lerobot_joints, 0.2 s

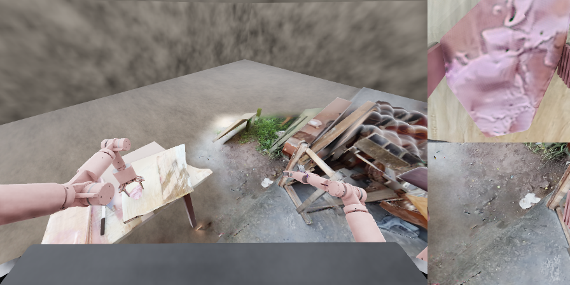R joints -102 84 116 -97 30 45 -16, 575 -462 188, 73 -1 -68, 0 -100 2, 81. L joints -126 -93 73 -49 -1 91 -38, 480 447 129, -15 -8 -99, 59 -81 -2, 70. Torso joints 325. Base. Camera 57 1 909, 73 0 -68, -1 -100 0
{"right_j1.pos": -101.6, "right_j2.pos": 84.1, "right_j3.pos": 116.5, "right_j4.pos": -97.5, "right_j5.pos": 30.1, "right_j6.pos": 45.2, "right_j7.pos": -16.4, "right_grip.pos": 100, "left_j1.pos": -125.7, "left_j2.pos": -93.4, "left_j3.pos": 72.7, "left_j4.pos": -49.0, "left_j5.pos": -1.4, "left_j6.pos": 90.9, "left_j7.pos": -37.8, "left_grip.pos": 86, "t1.pos": 325.0, "forward.pos": 0.0, "left.pos": 0.0, "turn_left.pos": 0.0}

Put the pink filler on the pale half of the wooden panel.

{"right_j1.pos": -101.6, "right_j2.pos": 84.1, "right_j3.pos": 116.5, "right_j4.pos": -97.5, "right_j5.pos": 30.1, "right_j6.pos": 45.2, "right_j7.pos": -16.4, "right_grip.pos": 100, "left_j1.pos": -126.0, "left_j2.pos": -93.4, "left_j3.pos": 73.0, "left_j4.pos": -43.2, "left_j5.pos": -1.8, "left_j6.pos": 85.2, "left_j7.pos": -37.8, "left_grip.pos": 79, "t1.pos": 325.0, "forward.pos": 0.0, "left.pos": 0.0, "turn_left.pos": 0.0}
